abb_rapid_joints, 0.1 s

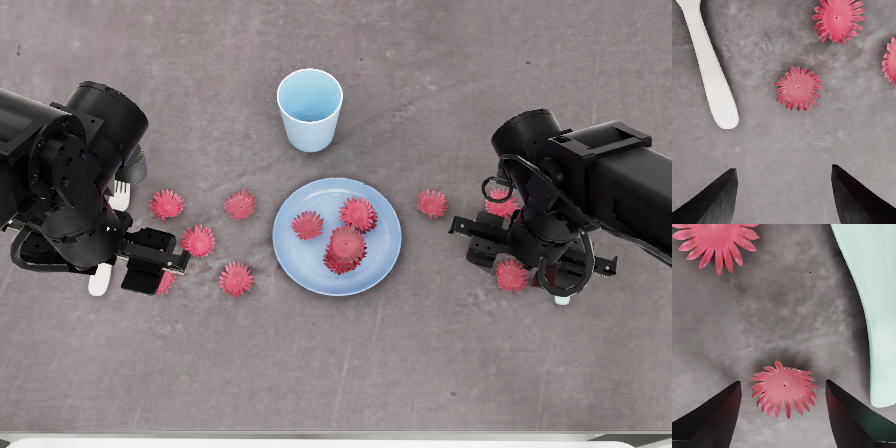R joints 19 97 58 -51 0 36, 263 -212 15, -1 -1 -100, -30 -95 1, 49. L joints -23 86 65 -70 0 -7, 229 211 94, -1 0 -100, -25 -97 0, 54. Camera -5 6 730, 42 -2 -91, 0 -100 2
T_ROB_R: MoveAbsJ [18.7,96.9,57.9,-51.0,0.0,36.1], vmax, fine, tool0;
T_ROB_R: g_MoveTo 48.6;
T_ROB_L: MoveAbsJ [-22.9,85.9,64.9,-69.7,-0.3,-7.1], vmax, fine, tool0;
T_ROB_L: g_MoveTo 53.7;

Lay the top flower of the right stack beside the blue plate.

T_ROB_R: MoveAbsJ [19.1,95.0,61.5,-56.0,0.1,36.3], vmax, fine, tool0;
T_ROB_R: g_MoveTo 49.3;
T_ROB_L: g_MoveTo 53.9;
